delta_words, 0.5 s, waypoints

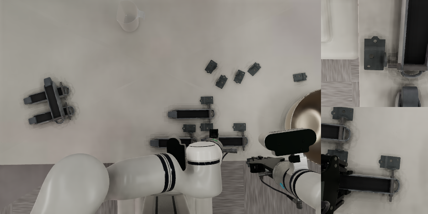R 274 620 -130, 1 100 1, 99 -1 15, 13. L 175 698 -89, 31 95 0, -2 0 100, 30. Camera 720, 0 100 3, 100 0 0

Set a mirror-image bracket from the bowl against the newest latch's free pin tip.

R left 6 down 38 near 4 cw 8 tipleft 1 close 6 L right 0 tipaway 1 close 30
